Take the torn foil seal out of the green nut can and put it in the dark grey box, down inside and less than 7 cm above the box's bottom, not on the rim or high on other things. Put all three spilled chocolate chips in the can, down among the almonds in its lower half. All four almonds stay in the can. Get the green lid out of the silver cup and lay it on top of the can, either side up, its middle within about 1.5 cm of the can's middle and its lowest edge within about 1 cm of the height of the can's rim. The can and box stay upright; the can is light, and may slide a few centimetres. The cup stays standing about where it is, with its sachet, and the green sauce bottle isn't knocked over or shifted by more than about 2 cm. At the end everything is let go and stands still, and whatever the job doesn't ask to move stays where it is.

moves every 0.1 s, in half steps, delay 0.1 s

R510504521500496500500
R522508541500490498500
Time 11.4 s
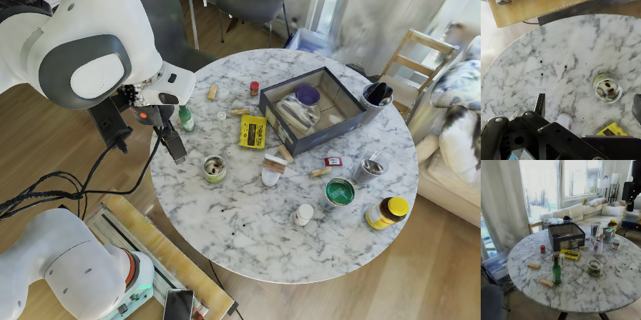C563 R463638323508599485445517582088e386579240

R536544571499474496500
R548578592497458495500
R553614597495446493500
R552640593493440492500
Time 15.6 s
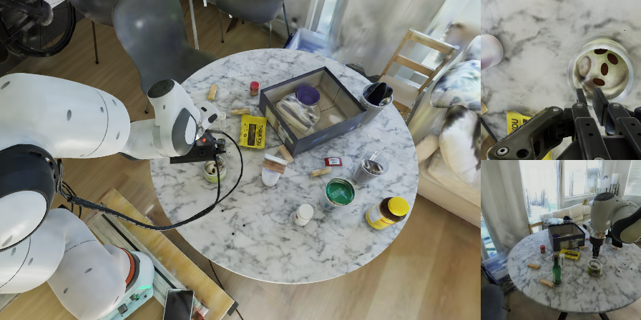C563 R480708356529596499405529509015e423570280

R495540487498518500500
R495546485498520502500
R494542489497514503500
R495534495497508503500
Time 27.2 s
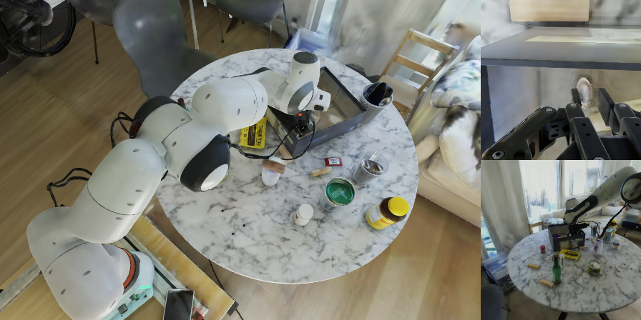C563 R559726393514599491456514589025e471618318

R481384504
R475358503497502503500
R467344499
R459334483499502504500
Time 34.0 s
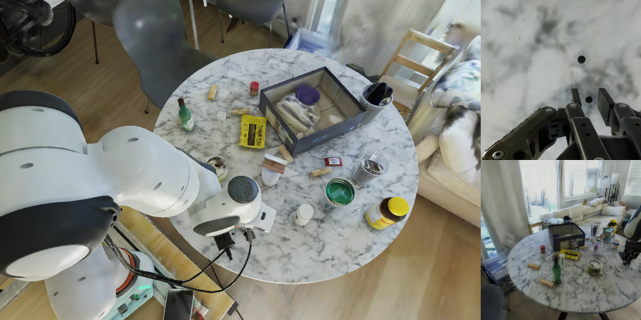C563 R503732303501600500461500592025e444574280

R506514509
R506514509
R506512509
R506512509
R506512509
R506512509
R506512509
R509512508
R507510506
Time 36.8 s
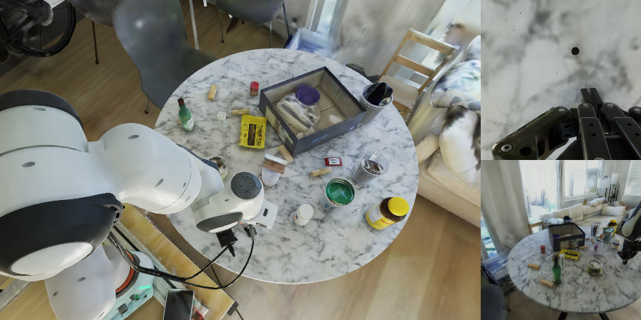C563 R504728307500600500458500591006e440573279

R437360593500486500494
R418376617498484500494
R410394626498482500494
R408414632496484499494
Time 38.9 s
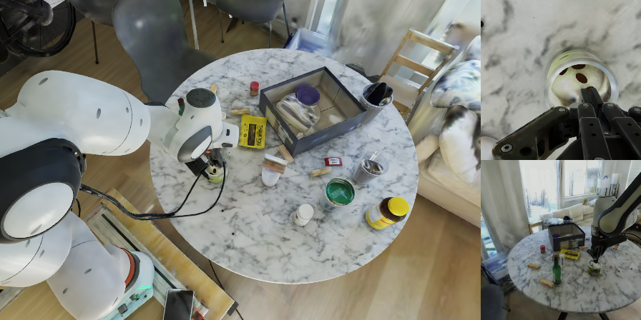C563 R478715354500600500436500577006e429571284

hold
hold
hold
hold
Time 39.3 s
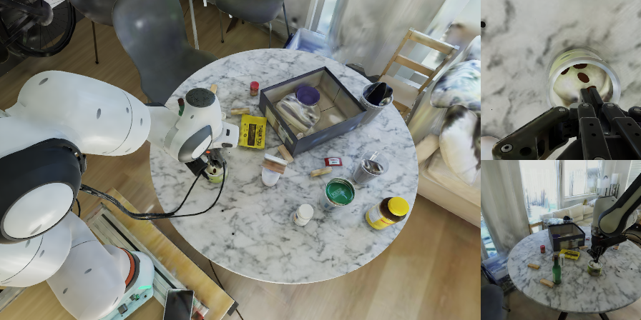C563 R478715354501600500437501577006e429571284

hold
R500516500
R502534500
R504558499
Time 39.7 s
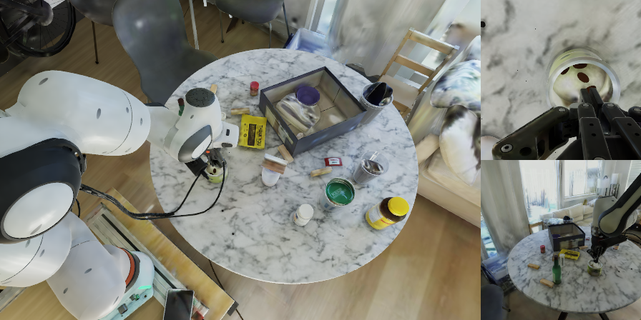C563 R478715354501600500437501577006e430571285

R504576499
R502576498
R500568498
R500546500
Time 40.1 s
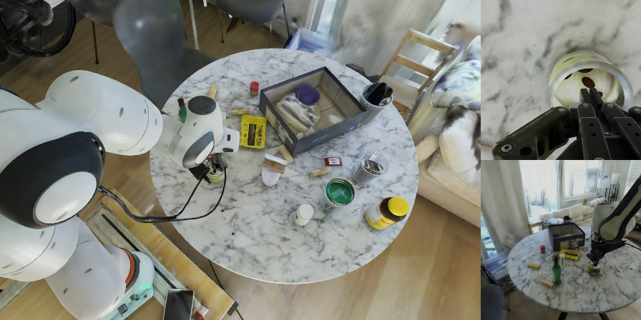C563 R479724353501600500437501577006e434573289

R502526502
R501512504500500502514
R503506505500500502512
R501506504500500502511
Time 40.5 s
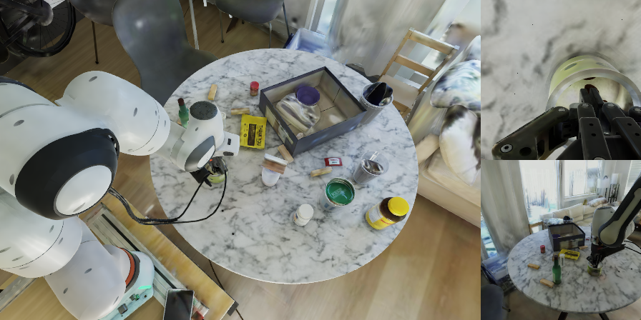C563 R479727354501600500437501577016e436575292

R500506502
R500508502
R500508500
R500508500
R498508500
R498508500
R500508500
R500508500
R498480500
R498454500
R501412488
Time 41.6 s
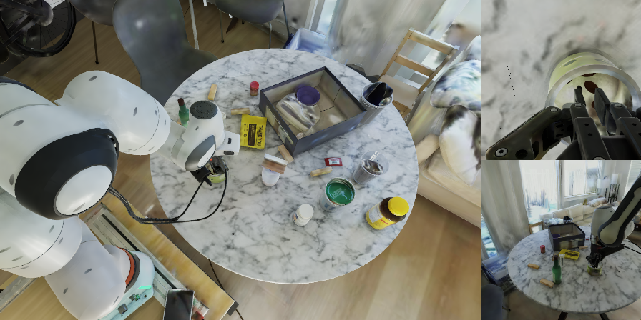C563 R480726354502600500437501577018e435574290

R499378475
R507388420499496504500
R514410366500494502500
R520466318499494504507
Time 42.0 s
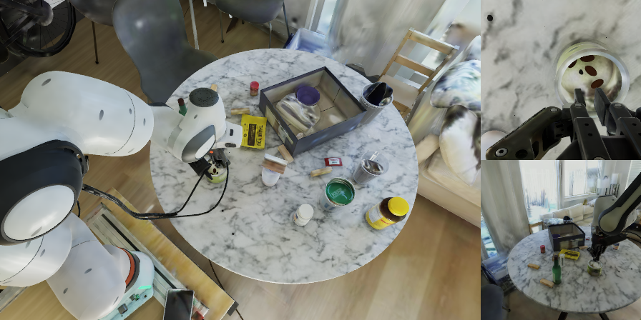C563 R483711350502600500437502578018e427570281

R519510295499494504507
R509554326501494504505
R504580366502492502500
R498582422502492500500
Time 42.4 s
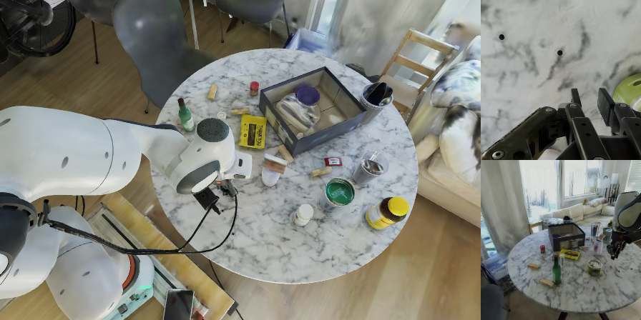C563 R487714323501600499437501578025e423569272

R496576460502492500500
R497552483500494502500
R500534492
R504518493
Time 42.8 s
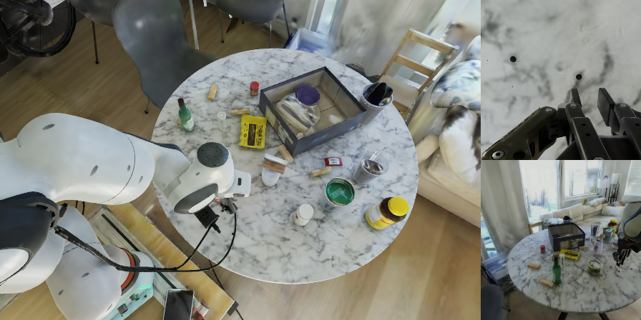C563 R486723319500600499436501577025e427569275

R505508495
R507504497
R507504497
R507504495
R507504495
R507504495
R507504495
R507504495
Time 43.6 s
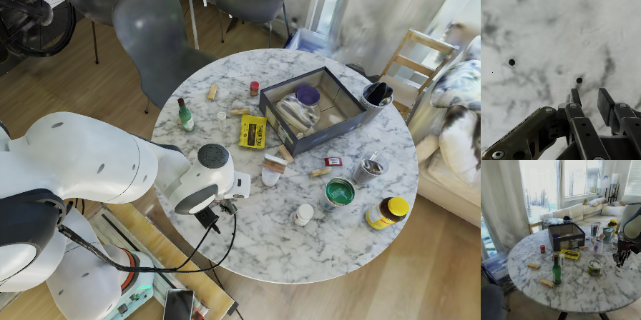C563 R486723319500600499436501577025e428570275

R505504495
R505504497
R502504500
R500504502
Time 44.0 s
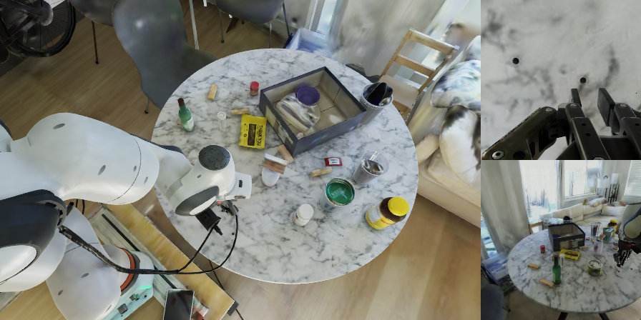C563 R487723318500600499435501576025e428570276

R499504504
R500502502
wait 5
R497502503
R497502503
R497502503
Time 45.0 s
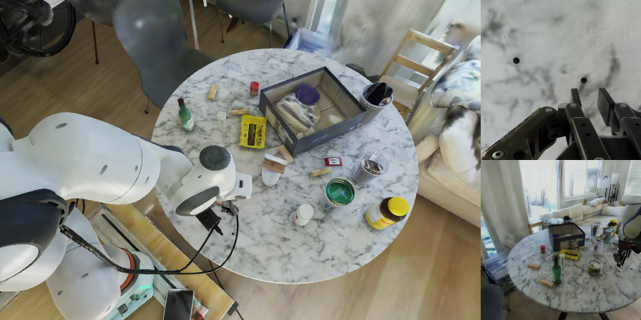C563 R487724318500600499434501575025e429570276

hold
R494524499
R491546494
R490554492
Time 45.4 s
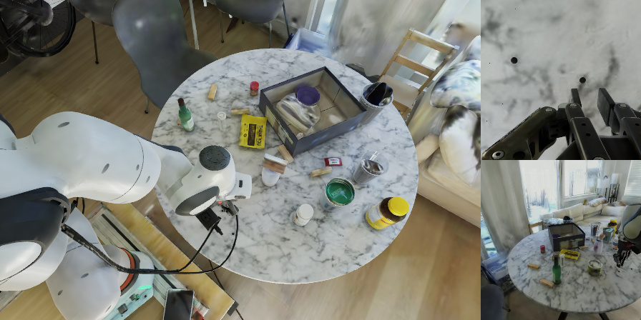C563 R487725319501600500435501576025e431570278

R490554492
R491540492
R495528495
R497516497
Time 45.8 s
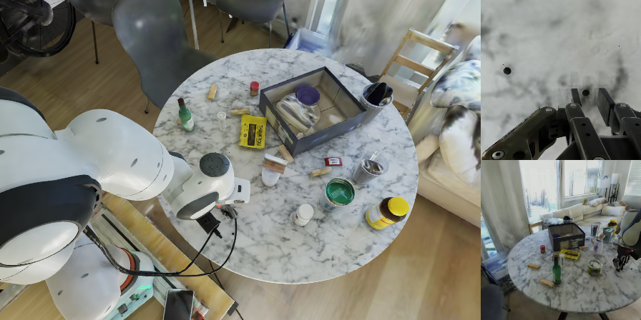C563 R486732317500600499435501576025e437572282

R498510500
R500506502
hold
R500502500
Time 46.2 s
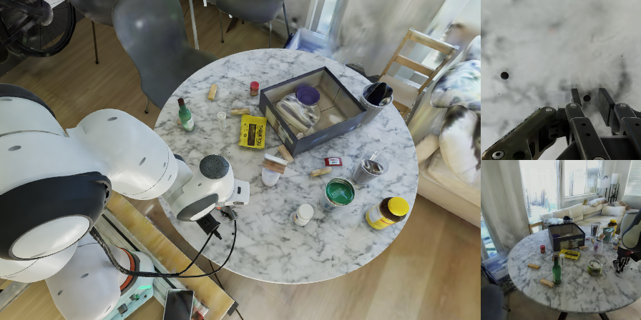C563 R486734317500600499435501576025e438573283

R500502500
hold
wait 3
R498502500500500500475
R498502500500500500475
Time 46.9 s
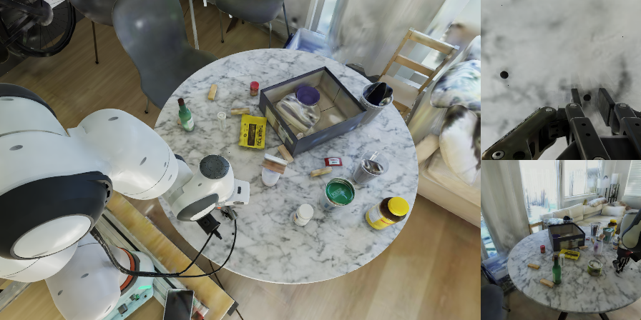C563 R486734318500600500435501576022e438573283

R498498500500500500478
R497498497500500500488
R497498497500500500494
R497496497500500500494
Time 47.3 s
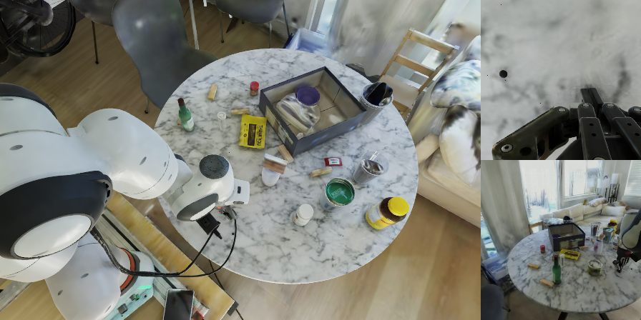C563 R486734318500600500434501575006e438573283

R497496497500500500494
R497496497
R497496497
R498496498
R497496497
R497496497
R497496497
R497496497
R497496497
R497496497
R497496497
R497496497
R497496497
R498496498
R498498498
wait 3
R500474500
R500450500
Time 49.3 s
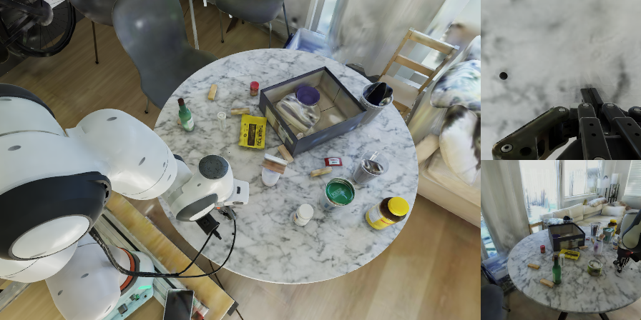C563 R485733318501600500434501575006e436572282

R499406504500498500494
R496372507500496500494
R489346534500492500494
R483336560500488500494
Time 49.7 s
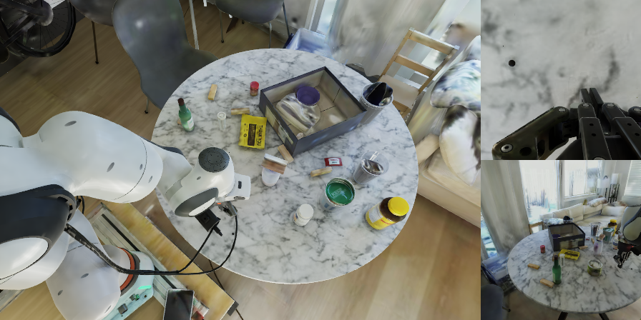C563 R486720319500600500433500575006e426570274

R474360603500488500494
R467392636500488500494
R464450658498490502494
R464500666497492503494
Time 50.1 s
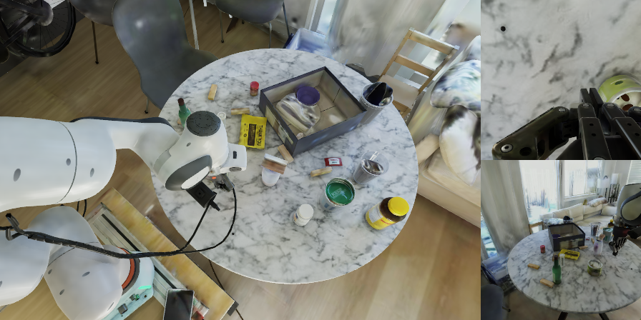C563 R482701335503600502427501568006e414568267

R475552638495494505494
R485588609494496507494
R499594573495500505494
R508586547497502503494
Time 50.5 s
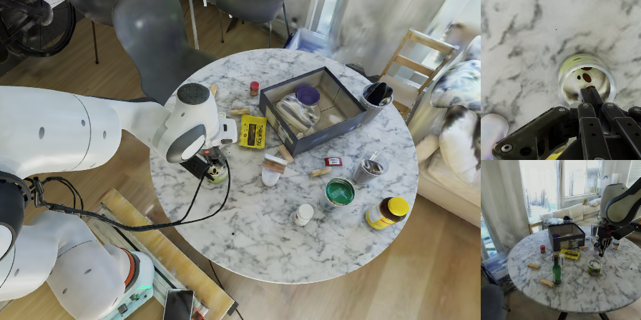C563 R477707350501600501424500565006e420569275

R512558531
R511534525
R511516523
R512508521
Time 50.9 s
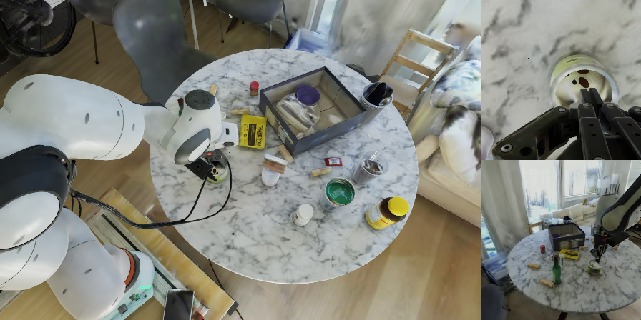C563 R477713352500600501424499565006e426570281

R512508519
R511508517
R509510516
R509510516
R509510516
R509510516
R509510516
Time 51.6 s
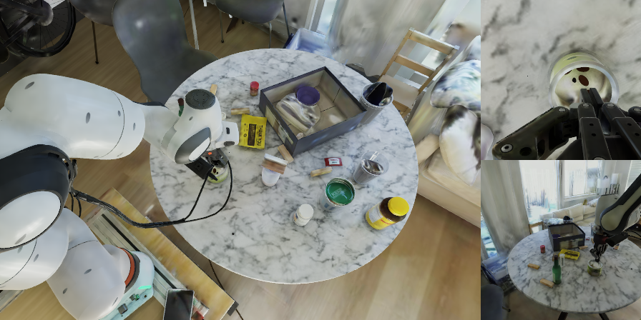C563 R478713352500600501424499565006e427570282

R507510516
R504508511
R503506507
R502502502
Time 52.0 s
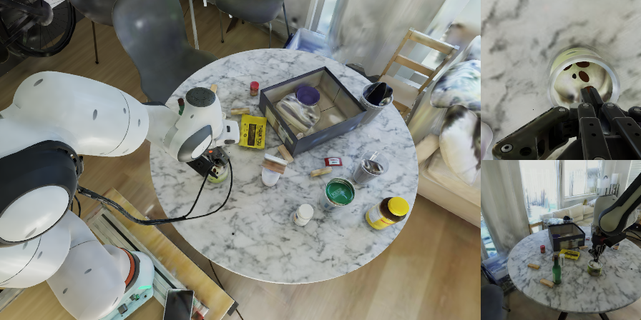C563 R479714354501600500424500565006e428571283

hold
hold
hold
hold
hold
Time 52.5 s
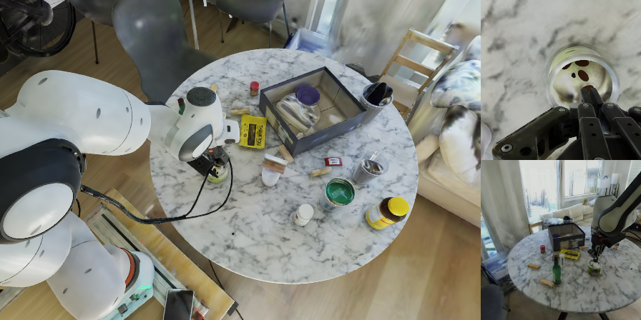C563 R479714354501600500424500566006e429571284

hold
hold
hold
R500516498
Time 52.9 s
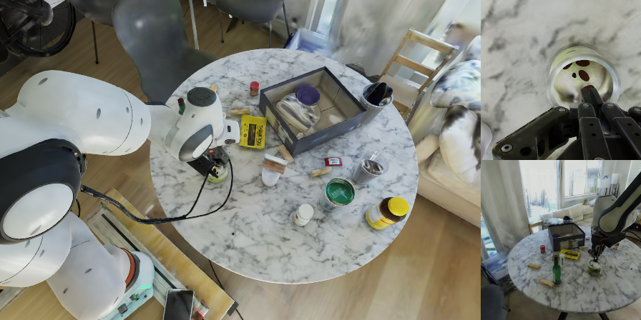C563 R479714354501600500424500566006e429571285

R500534498
R498558498
R497576495
R495574495
R495566495
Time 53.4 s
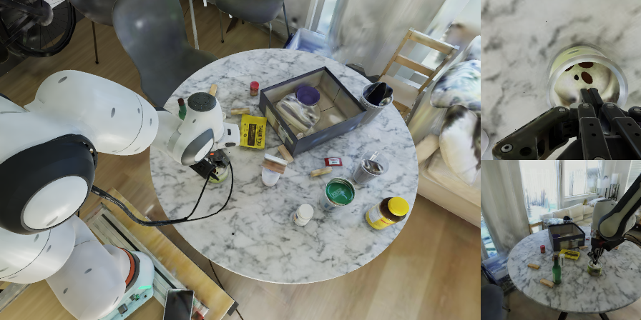C563 R479722354502600501424501565006e433573288

R497544497
R498524498
R500510500500500502514
R500504500500500502512
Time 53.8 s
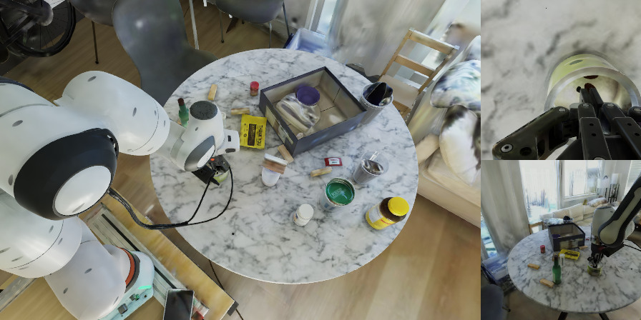C563 R479727354501600500424500565007e436575291

R500504502500500502511
hold
hold
hold
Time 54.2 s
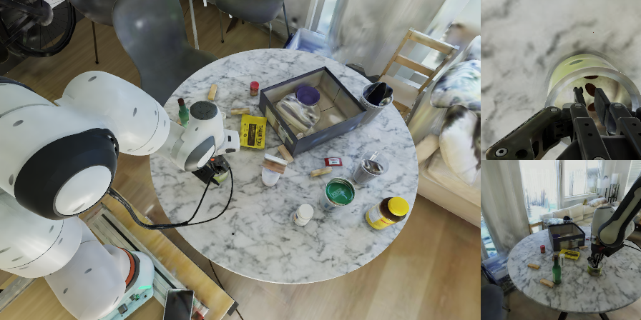C563 R479727354501600500424500565018e436575292

hold
hold
hold
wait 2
R500476500
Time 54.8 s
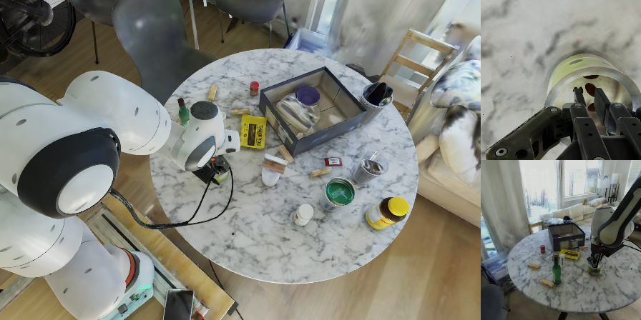C563 R479727354501600500425500566018e436575291

R500452498
R500414492
R499382484
R510382435498500500500
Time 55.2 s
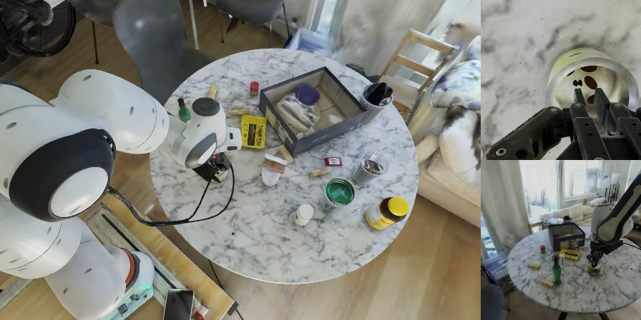C563 R481719355500600500425500567018e432573286

R522394386
R532430339
R537460309500502500500
R532488302500502500507
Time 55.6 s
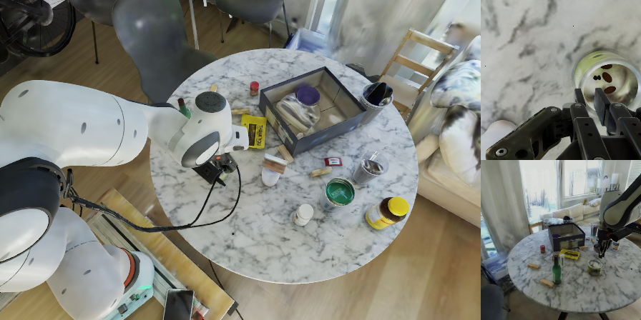C563 R487709339500600500426501567018e424569276

R529504306500502500507
R527520318500500498505
R529534326
R523552362
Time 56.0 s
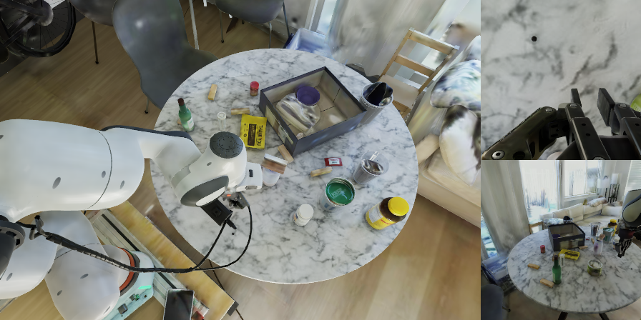C563 R494712309499600500429499570025e422568268

R517568393501498496500
R507568438
R501564467
R499544485498494498500
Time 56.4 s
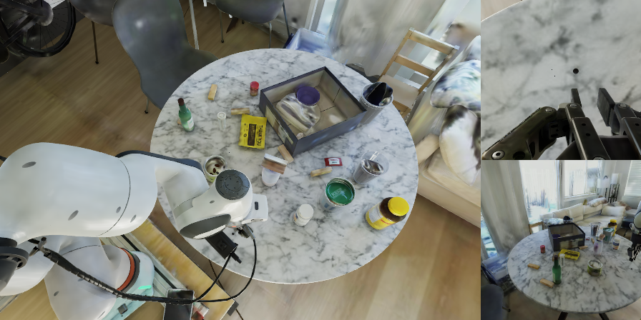C563 R496720300499600500429499571025e426569269

R499524494501494496500
R501510496501496496500
hold
hold
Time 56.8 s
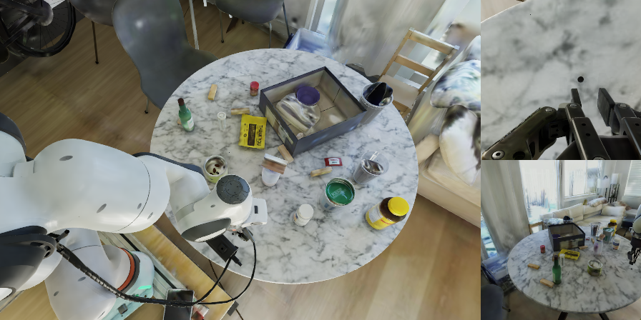C563 R496723299499600499429500570025e430569271

hold
hold
R499498496
R495500495
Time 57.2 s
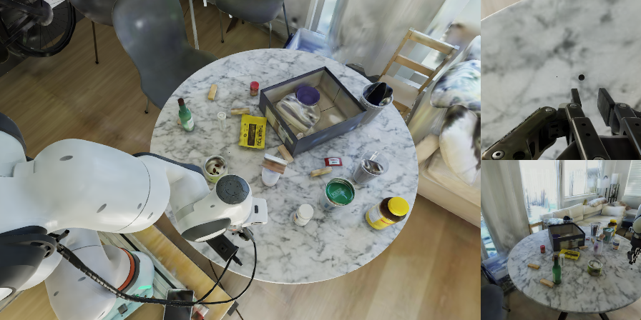C563 R496723299500600500428500570025e430569271

R495500495
R495500495
R497498495
R497498495
R497498495
R497498495
R497498495
R497498495
R497498495
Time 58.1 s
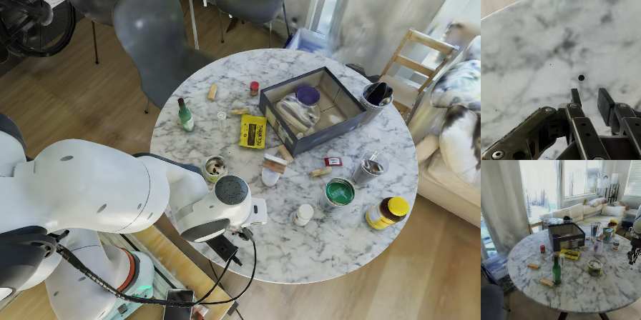C563 R496724299500600500428500569025e430569271

R499498496
R498496498
R500496498
R500496500
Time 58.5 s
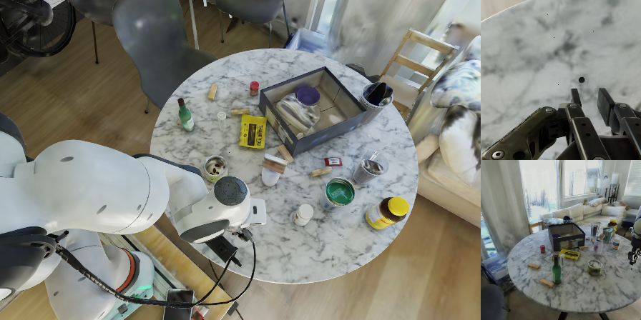C563 R496724299500600500428501569025e430570271

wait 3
R495520495
R492542488
R492552488
R495556493
R500546498
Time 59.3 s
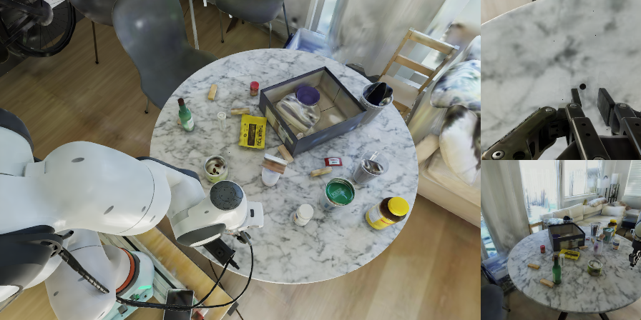C563 R494728297502600500427501569025e433570273

R503538503
R505528505
R507522508
R506518509
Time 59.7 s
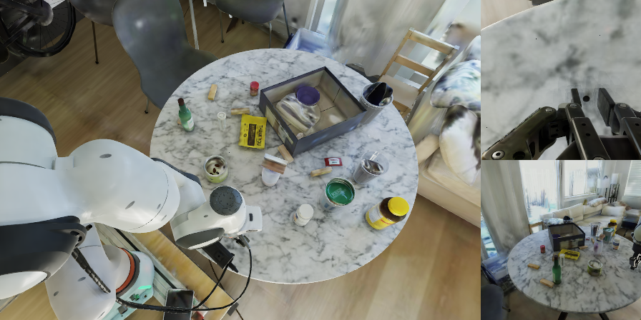C563 R494731296501600500427501569025e437571275

R508516512
R508514512
R507514514
R507514514
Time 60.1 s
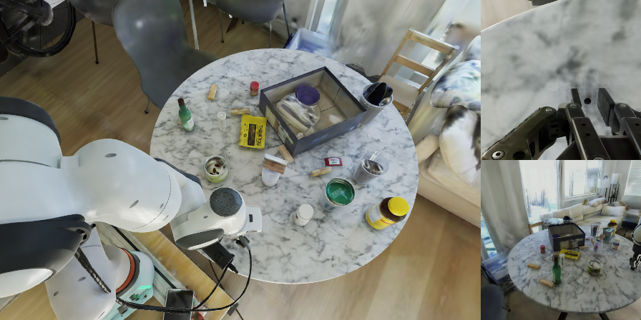C563 R494732296502600500427501569025e438572276

R507512514
R507512514
R507512514
R507512514
R507512514
R506512511
R504508509
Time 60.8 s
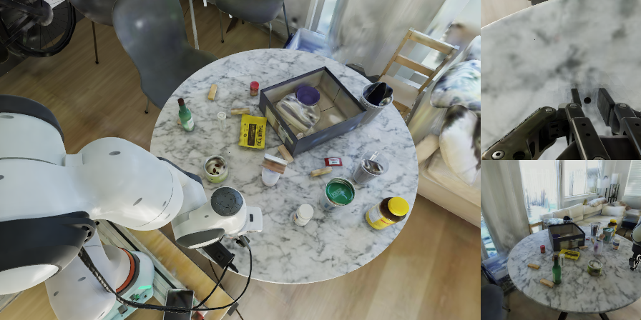C563 R494733297501600500428501569025e439572277

R503506507
R501502504
hold
hold
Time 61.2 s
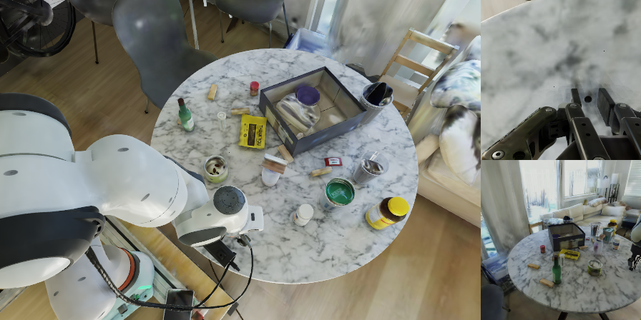C563 R495734297501600500428501569025e440573278

hold
R500498502500500500475
R500498502500500500475
R500498500500500500478
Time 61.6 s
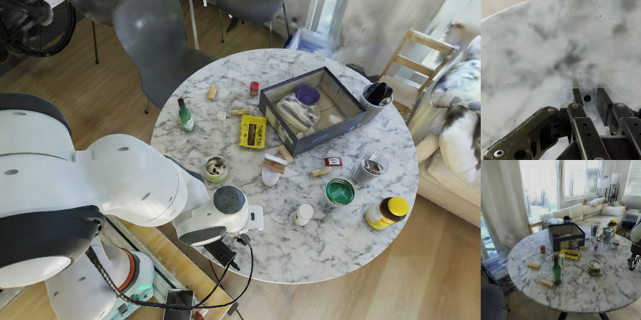C563 R495734298501600500428501569013e440573278

R500498500500500500488
R500498500500500500494
R500498498500500500494
R500498498500500500494
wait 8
R500474498
R500450498
R492412519500496500494
